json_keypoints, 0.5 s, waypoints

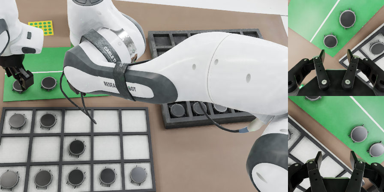R 491 19 89, 2 -1 -100, 73 -68 2, 60. L 508 226 75, 1 2 -100, -69 -72 -2, 60. Camera 3 -1 858, 51 -15 -85, -4 -99 15
{"right": {"points": [489.0, 20.5, 209.2, 461.9, 46.4, 88.4, 520.5, -7.8, 90.0]}, "left": {"points": [506.8, 222.8, 194.9, 480.2, 196.9, 74.0, 535.8, 254.4, 75.9]}}

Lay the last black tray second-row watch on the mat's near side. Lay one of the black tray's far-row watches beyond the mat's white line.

{"right": {"points": [401.0, 22.3, 217.0, 371.6, 49.5, 97.0, 430.1, -5.6, 97.0]}, "left": {"points": [490.0, 224.8, 200.7, 463.1, 195.6, 80.6, 517.7, 254.0, 80.8]}}
